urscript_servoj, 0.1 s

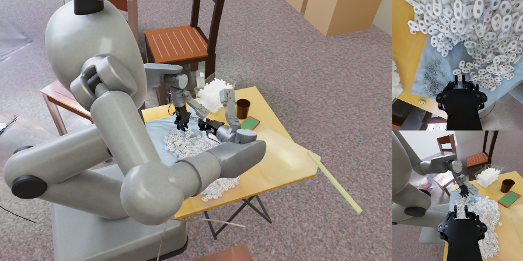R joints 32 70 -58 -99 53 6 64, 301 -135 261, -12 90 -41, 96 0 -29, 22. L joints 3 11 29 -98 63 64 -73, 295 98 12, 9 -12 -99, -80 -59 0, 11. Camera 1 -889 1052, 23 66 -72, 94 -33 0
servoj([0.5527, 1.2175, -1.0108, -1.7255, 0.9244, 0.1015, 1.1136]) # right
rq_move(174) # right
servoj([0.0565, 0.1873, 0.5097, -1.7032, 1.1037, 1.1139, -1.2791]) # left
rq_move(213) # left

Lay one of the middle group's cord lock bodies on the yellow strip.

rq_move(172) # right
servoj([0.0486, 0.2128, 0.5203, -1.7358, 1.1198, 1.1381, -1.3259]) # left
rq_move(234) # left
